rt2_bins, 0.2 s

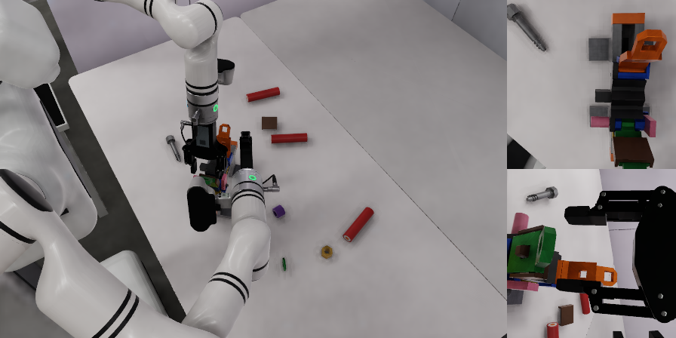R 395 -30 205, 45 82 -36, 17 31 93, 28. L 300 -25 169, -15 -16 -98, 72 -70 1, 47. Camera 115 -540 935, 29 50 -82, 86 -51 0

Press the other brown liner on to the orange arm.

0 128 128 128 128 128 128 145 139 136 153 130 120 148 69
